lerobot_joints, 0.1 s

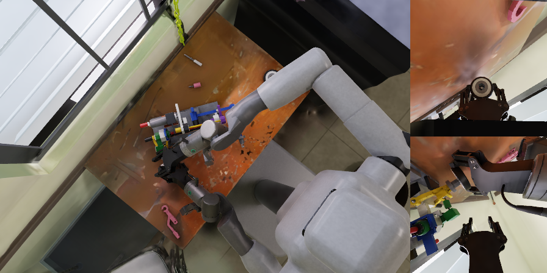R joints 80 14 -109 -81 -67 -6 6, 467 190 169, 31 78 -54, -73 56 39, 48. L joints 16 2 10 -111 -132 -40 25, 443 176 44, 76 0 -64, 43 75 51, 67. Camera 368 78 1330, 3 -6 -100, -78 -62 1
{"right_j1.pos": 80.3, "right_j2.pos": 13.7, "right_j3.pos": -108.7, "right_j4.pos": -81.0, "right_j5.pos": -67.3, "right_j6.pos": -6.3, "right_j7.pos": 6.0, "right_grip.pos": 66, "left_j1.pos": 15.7, "left_j2.pos": 2.1, "left_j3.pos": 10.2, "left_j4.pos": -111.1, "left_j5.pos": -131.8, "left_j6.pos": -40.1, "left_j7.pos": 25.2, "left_grip.pos": 93}

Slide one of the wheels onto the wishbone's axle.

{"right_j1.pos": 80.3, "right_j2.pos": 13.7, "right_j3.pos": -108.7, "right_j4.pos": -81.0, "right_j5.pos": -67.3, "right_j6.pos": -6.3, "right_j7.pos": 6.0, "right_grip.pos": 67, "left_j1.pos": 14.6, "left_j2.pos": 1.8, "left_j3.pos": 10.8, "left_j4.pos": -110.6, "left_j5.pos": -131.3, "left_j6.pos": -40.9, "left_j7.pos": 25.5, "left_grip.pos": 36}
